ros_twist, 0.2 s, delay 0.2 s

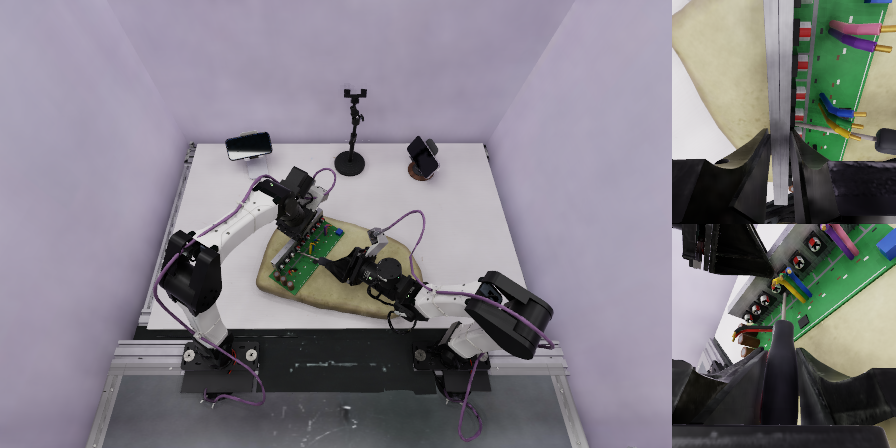R 219 6 116, 64 74 -22, 39 -55 -74, 26. L 309 113 112, 25 -17 -95, -57 -82 0, 16. Camera -157 3 970, 51 0 -86, 0 -100 0

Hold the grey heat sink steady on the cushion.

right_twist: {linear: {x: 0.049, y: 0.019, z: 0.018}, angular: {x: 0.00, y: -0.01, z: -0.13}}
right_gripper: {position: 0.000}
left_twist: {linear: {x: 0.000, y: 0.000, z: 0.000}, angular: {x: 0.00, y: 0.00, z: 0.00}}
left_gripper: {position: 0.000}
